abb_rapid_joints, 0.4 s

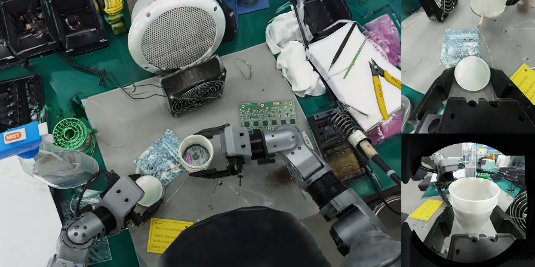R joints -24 -20 16 13 12 -10 64, 245 1 68, 17 97 -18, 99 -17 -1, 59. L joints -6 57 -21 -15 -24 16 -36, 217 104 10, 34 -70 -62, -90 -44 1, 62. Camera 113 26 714, 25 -8 -96, -29 -96 0
T_ROB_R: MoveAbsJ [-23.6,-19.8,15.8,13.2,12.4,-10.0,64.4], vmax, fine, tool0;
T_ROB_R: g_MoveTo 59.1;
T_ROB_L: MoveAbsJ [-6.1,56.6,-21.4,-15.1,-23.7,15.9,-36.2], vmax, fine, tool0;
T_ROB_L: g_MoveTo 62.1;

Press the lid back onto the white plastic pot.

T_ROB_R: g_MoveTo 18.1;
T_ROB_L: MoveAbsJ [-8.4,66.8,-7.2,-40.9,-44.9,41.4,-28.4], vmax, fine, tool0;
T_ROB_L: g_MoveTo 20.9;
